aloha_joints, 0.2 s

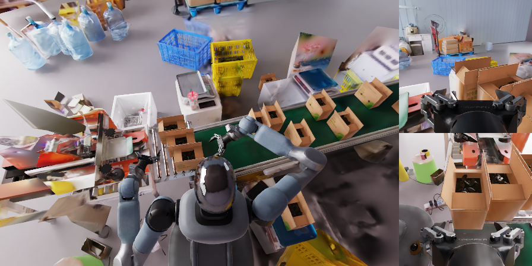R joints 22 39 -53 101 45 -26 -58, 422 -8 304, -10 69 -72, 99 15 0, 103. L joints 96 -60 -71 -134 -41 33 22, 422 339 351, 93 -24 -28, -26 -97 -2, 104. Camera -198 35 1466, 54 1 -84, -1 -100 -3
[1.667, -1.047, -1.247, -2.332, -0.713, 0.581, 0.382, 1.00, 0.379, 0.674, -0.931, 1.757, 0.784, -0.457, -1.007, 0.99]

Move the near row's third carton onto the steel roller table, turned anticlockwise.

done
